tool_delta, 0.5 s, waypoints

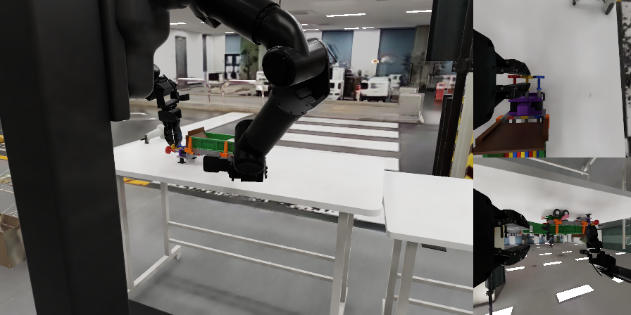R 39 278 1103, 4 -1 100, 2 -100 -1, 41. L -272 340 1440, 7 98 16, 89 1 -45, 20. Camera 412, 0 27 96, 100 0 0

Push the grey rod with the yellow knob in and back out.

R500500500500500500501 L500524500499500501499
